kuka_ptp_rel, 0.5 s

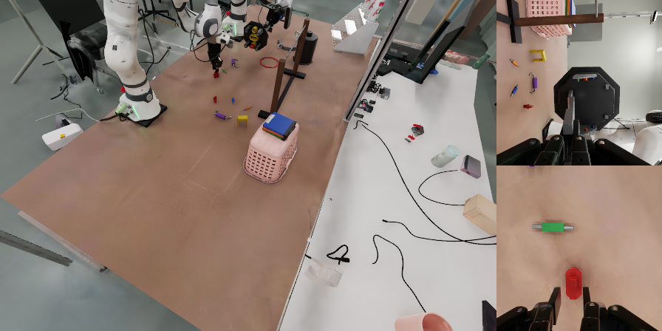R joints 38 20 33 -136 -20 151 25, 139 -44 59, -1 0 -100, 89 -45 -1, 30. L joints -6 -2 -15 -151 -105 106 60, 368 143 288, 3 -99 -10, 0 -10 99, 6. Camera 861 -1149 871, -22 54 -81, 89 44 6

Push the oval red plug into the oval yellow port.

R: PTP_REL {A1 1.93, A2 2.81, A3 -2.49, A4 0.72, A5 -2.98, A6 1.86, A7 2.13}
L: GRIP(0.1)
